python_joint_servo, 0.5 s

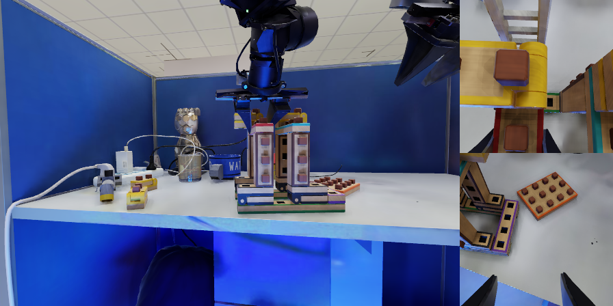R joints -4 40 45 -44 -11 -10, 252 -288 213, 76 14 -64, 18 -98 1, 45. L joints -56 132 128 -61 -33 -51, 388 -79 156, 63 3 -78, 6 -100 2, 31. Camera -54 -23 124, 100 1 -4, 1 -100 -1
right.servo_j([-0.067, 0.694, 0.787, -0.760, -0.195, -0.172])
right.gripper.move(0.045)
left.servo_j([-0.978, 2.305, 2.230, -1.064, -0.584, -0.898])
left.gripper.move(0.031)

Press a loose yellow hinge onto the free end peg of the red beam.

right.servo_j([-0.067, 0.694, 0.787, -0.758, -0.198, -0.172])
left.servo_j([-0.970, 2.309, 2.237, -1.074, -0.557, -0.902])
left.gripper.move(0.045)
